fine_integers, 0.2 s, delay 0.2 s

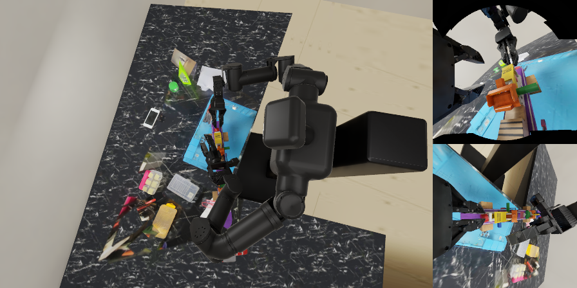R 311 -109 105, -17 69 -71, 96 27 3, 16. L 358 -11 145, 54 -73 -42, 19 59 -79, 65. Camera 245 211 1259, 4 -19 -98, -98 -21 0
31129,-10929,10535,-14750,-19677,-6497,1560,35825,-1127,14538,-1231,22326,-11995,6458

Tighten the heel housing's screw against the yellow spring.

30188,-10291,9288,-14998,-18349,-4001,14,35840,-1099,14527,-1219,22323,-12002,6491
